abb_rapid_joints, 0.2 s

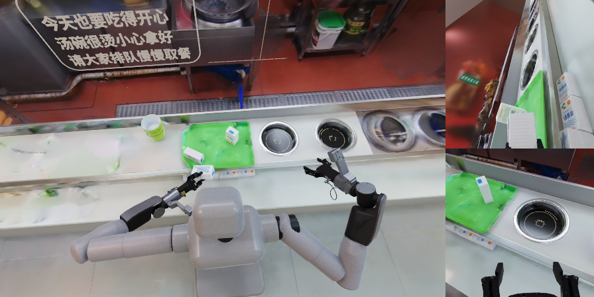R joints -64 45 105 -123 48 60 72, 254 -418 357, 73 34 -59, 40 -92 -3, 70. L joints -54 91 101 -133 18 -14 23, 309 91 204, 56 -82 -11, -37 -13 -92, 35. Camera -118 5 1322, 46 -3 -89, -10 -99 -2
T_ROB_R: MoveAbsJ [-64.5,44.5,105.2,-123.2,48.4,60.4,71.7], vmax, fine, tool0;
T_ROB_R: g_MoveTo 70.4;
T_ROB_L: MoveAbsJ [-53.7,91.3,100.8,-132.5,17.7,-13.7,23.1], vmax, fine, tool0;
T_ROB_L: g_MoveTo 35.4;

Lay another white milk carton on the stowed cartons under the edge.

T_ROB_L: MoveAbsJ [-46.3,88.7,108.6,-125.1,35.0,-3.3,43.3], vmax, fine, tool0;
T_ROB_L: g_MoveTo 23.8;
